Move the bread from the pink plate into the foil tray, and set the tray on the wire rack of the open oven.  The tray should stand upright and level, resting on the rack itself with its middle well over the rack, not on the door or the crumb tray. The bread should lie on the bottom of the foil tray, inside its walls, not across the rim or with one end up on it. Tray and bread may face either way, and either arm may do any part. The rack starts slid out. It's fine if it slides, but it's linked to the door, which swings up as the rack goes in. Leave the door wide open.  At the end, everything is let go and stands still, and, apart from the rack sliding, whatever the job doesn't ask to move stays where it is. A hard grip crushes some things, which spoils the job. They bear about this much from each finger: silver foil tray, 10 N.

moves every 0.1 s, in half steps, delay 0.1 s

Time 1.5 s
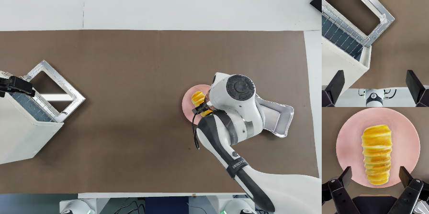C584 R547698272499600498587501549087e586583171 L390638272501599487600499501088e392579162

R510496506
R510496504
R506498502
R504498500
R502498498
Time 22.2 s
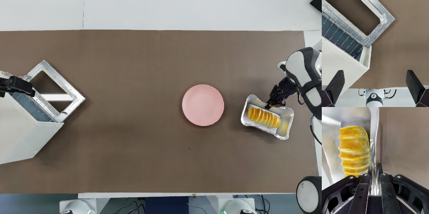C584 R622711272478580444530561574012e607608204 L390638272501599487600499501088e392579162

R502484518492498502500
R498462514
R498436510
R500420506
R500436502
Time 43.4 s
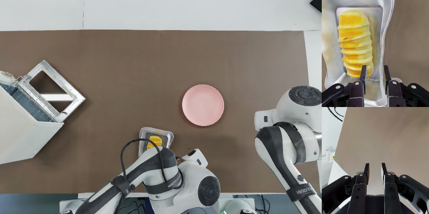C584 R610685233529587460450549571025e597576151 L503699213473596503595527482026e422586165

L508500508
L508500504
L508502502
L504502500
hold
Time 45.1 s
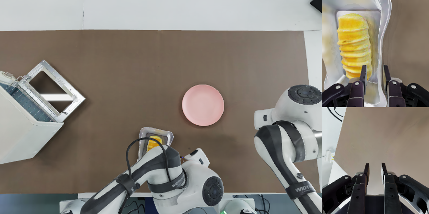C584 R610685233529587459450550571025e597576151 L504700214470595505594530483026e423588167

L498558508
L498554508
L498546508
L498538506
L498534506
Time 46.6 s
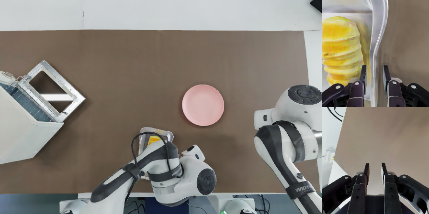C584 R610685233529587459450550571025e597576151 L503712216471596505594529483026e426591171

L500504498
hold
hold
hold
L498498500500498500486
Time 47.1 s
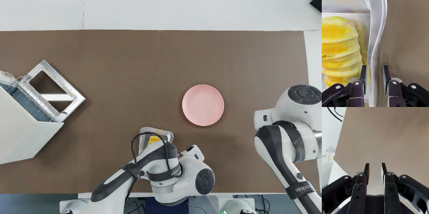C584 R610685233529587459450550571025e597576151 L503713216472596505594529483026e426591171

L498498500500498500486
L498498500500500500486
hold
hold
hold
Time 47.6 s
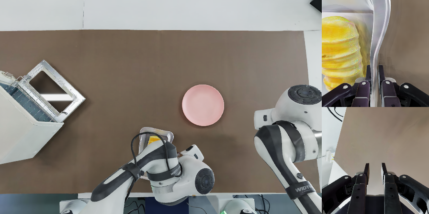C584 R610685233529587459450550571025e597576151 L503713216471596505594529483012e427591171

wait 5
L498498500502500514500
L496498500504500530500
L494498502507500544500
L502504504509498550500
L512504508505496536500
L514502510502494522500
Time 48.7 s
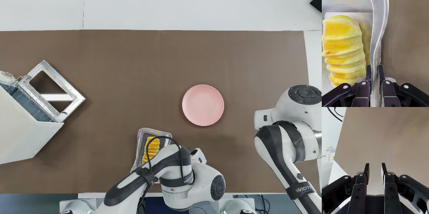C584 R610685233529587459450550571025e597576151 L500711215454588510587547483012e430594171

L510488514500494512500
L502470516500494506500
L500444514500496504500
L500428510
L496438504
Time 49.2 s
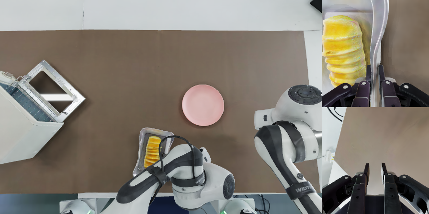C584 R610685233529587459450550571025e597576151 L502707216449586511584552486012e435597172

L496456498
L496476494494500504500
L496490490492500504500
L496496490492500504500
L498496492492500504500
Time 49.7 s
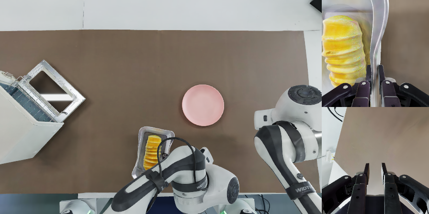C584 R610685233529587459450550571025e597576151 L501702217449585512584552487012e433595171

L500496492492500504500
L504498492492498502500
L506502494
L508506496
L506508498
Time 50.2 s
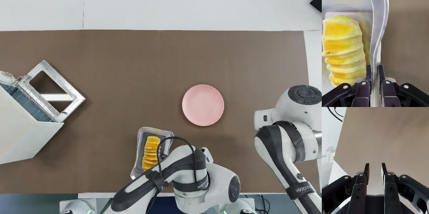C584 R610685233529587459450550571025e597576151 L501700216448585510583553485012e434596171

L504506500
hold
hold
hold
hold
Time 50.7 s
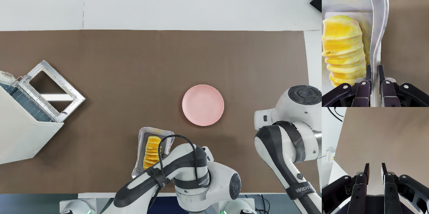C584 R610685233529587459450550571025e597576151 L501702216447585508583553485012e434597172

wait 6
L474494516502494498500
L451490535500486494500
L445488539500486494500
L429486549502482492500
L423486551502482492500
L417488553502480490500
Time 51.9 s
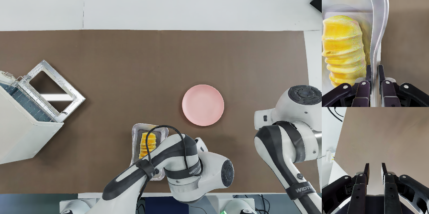C584 R610685233529587459450550571025e597576151 L494699223448586502585552493012e430595173

L433492541502486492500
L431492543504486490500
L429492543504484490500
L423492549504482490500
L433494541502486492500
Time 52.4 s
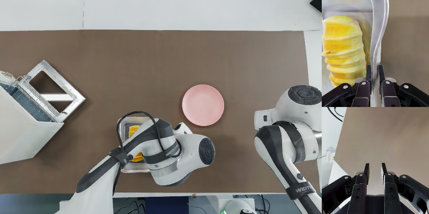C584 R610685233529587459450550571025e597576151 L483697231451587497587549503012e424591173

L431492543502486490500
L429492545504484490500
L423492551504482490500
L435494541504486490500
L433492543504486490500
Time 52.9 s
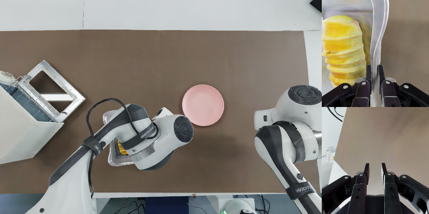C584 R610685233529587459450550571025e597576151 L470694242456589491588545515012e418589173

L431492543504484490500
L425490549506482490500
L437494539504486490500
L435494543506484490500
L433494545506484490500
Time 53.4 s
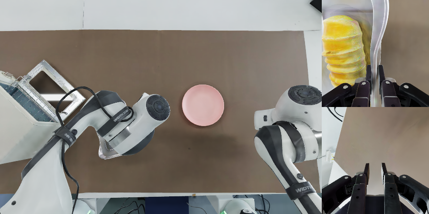C584 R610685233529587459450550571025e597576151 L459692251461591487587541525012e413588174

L425492551506482490500
L437494541506486492500
L435492543506484492500
L435492547506484492500
L429490553506482492500
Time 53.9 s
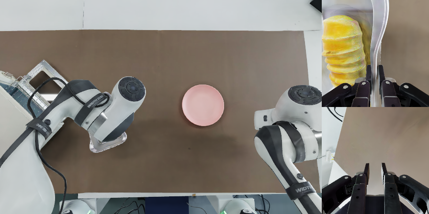C584 R610685233529587459450550571025e597576151 L448691258465592484585539535012e410587175

L443492547506486492500
L441492551504484494500
L439492555504482494500
L431492561504480496500
L445496553502484496500
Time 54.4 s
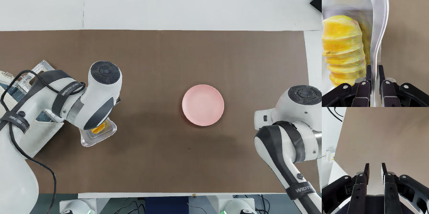C584 R610685233529587459450550571025e597576151 L434688267470594482581535547012e406587177

L441500557500484498500
L439504559500484498500
L431504565498480500500
L445506557498484500500
L441506559498484498500
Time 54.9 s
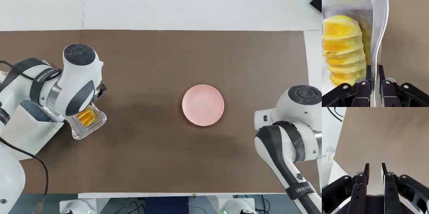C584 R610685233529587459450550571025e597576151 L422687275472594479575535556012e404589181

L439504561498482498500
L429502567498480498500
L443502555500484500500
L441504557500484500500
L437504559500484500500
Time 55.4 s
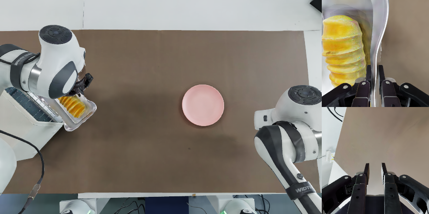C584 R610685233529587459450550571025e597576151 L411686284475594476569534564012e401593187

L437504559498482500500
L427504563500486500500
L421506567500492500500
L433508557
L429508555
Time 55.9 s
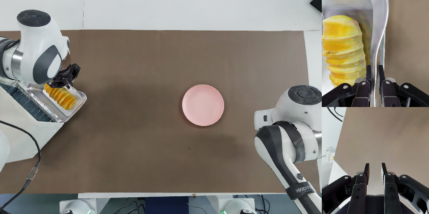C584 R610685233529587459450550571025e597576151 L398686292477594474563534569012e399598193

L425506555
L441506545
L433506537
L424508527
L416508507
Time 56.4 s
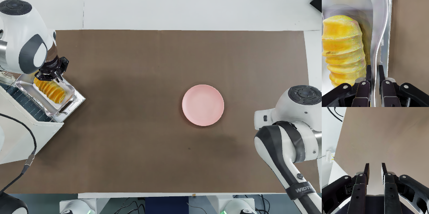C584 R610685233529587459450550571025e597576151 L388686298478594474563534570012e396602198

L412508491498500502500
L416508473498500504500
L423510455
L429510439498502506500
L433506433500504506500
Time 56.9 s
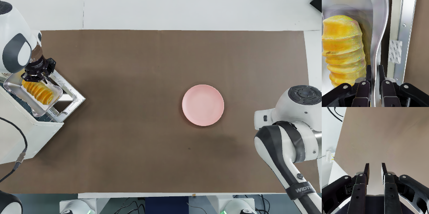C584 R610685233529587459450550571025e597576151 L374688295479593471562536570012e392601197

L447502445502504506500
L449500449502506506500
L453502455502506508500
L453506459502506508500
L453508465502506508500
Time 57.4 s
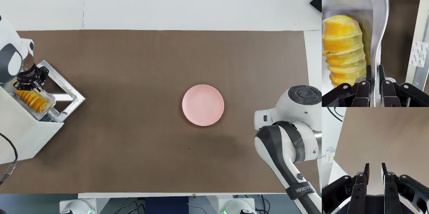C584 R610685233529587459450550571025e597576151 L369688287479593469562537569012e390596192

L460506473504506508500
L464508481504506508500
L466510485504506508500
L468514484504506510500
L468516486504506510500
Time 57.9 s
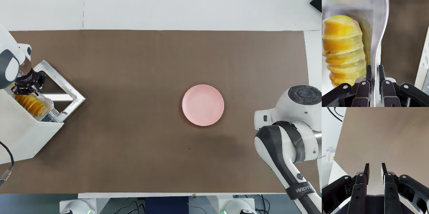C584 R610685233529587459450550571025e597576151 L366690283479593469562537569012e390594189

L468518486504506508500
L470512488504506508500
L470508488504506508500
L472502490504506508500
L472502492504506508500
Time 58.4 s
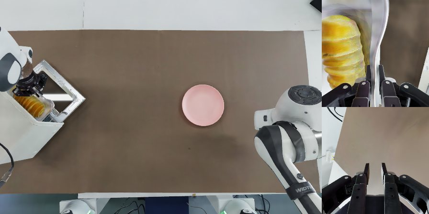C584 R610685233529587459450550571025e597576151 L365692282479593469562537569012e390594189

L472502492502506508500
L472502492502506508500
L478500492502504506500
L486500494
L492500496
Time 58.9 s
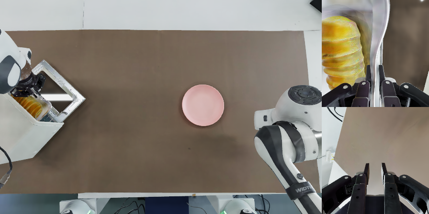C584 R610685233529587459450550571025e597576151 L362692282476593471562538568012e389593188

hold
hold
hold
hold
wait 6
L500498502500500500513
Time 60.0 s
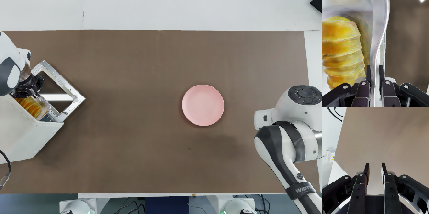C584 R610685233529587459450550571025e597576151 L362692281475593471562538568012e390592187

L500498502500500500513
L506480508500500500513
L508464510
L514434520
L524412530
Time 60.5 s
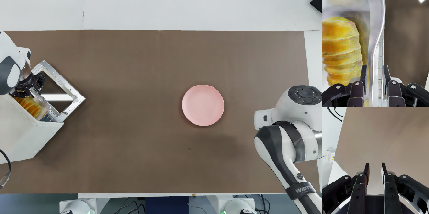C584 R610685233529587459450550571025e597576151 L363690282475593472563538568025e390592187

L539398543
L551394557
L543428547
L531468538
L516504526
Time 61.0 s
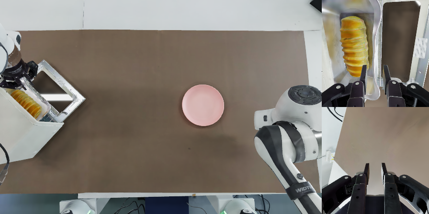C584 R610685233529587459450550571025e597576151 L368671288473592473562538569025e392593188

L506518518
L504518514
L504512512
L506504508
L508498504
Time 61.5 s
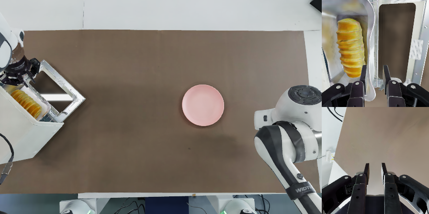C584 R610685233529587459450550571025e597576151 L369673290473592471562540568025e392596192

L510494500
L508494496
L506496496
L502498494
L502498494
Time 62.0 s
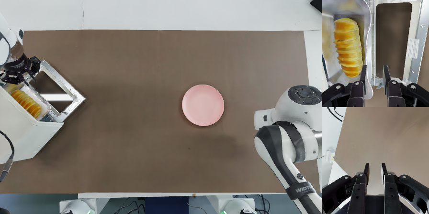C584 R610685233529587459450550571025e597576151 L370672291475592471562538568025e392597193

L500498494
L500498494
L500498494
L500498494
L500500494
L500502494
L500502494
L500504496
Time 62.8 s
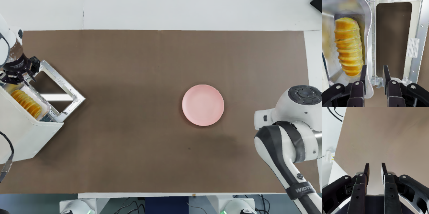C584 R610685233529587459450550571025e597576151 L370672291475593471562538568025e392597192

hold
hold
hold
hold
L500500504
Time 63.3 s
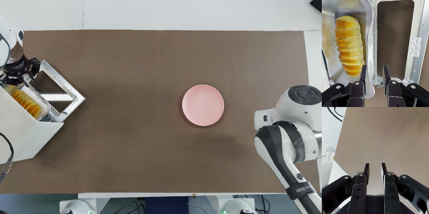C584 R610685233529587459450550571025e597576151 L370672290475592471563538568025e392596192

L500500504
L500500504
hold
hold
hold
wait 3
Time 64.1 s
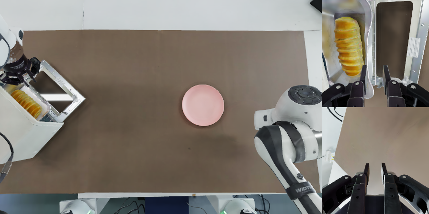C584 R610685233529587459450550571025e597576151 L370672290475593471563538568025e392596192

hold
hold
hold
hold
hold
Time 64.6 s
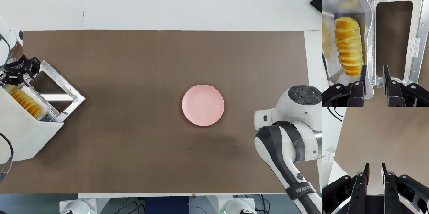C584 R610685233529587459450550571025e597576151 L370672290475593471563538568025e392596192

done
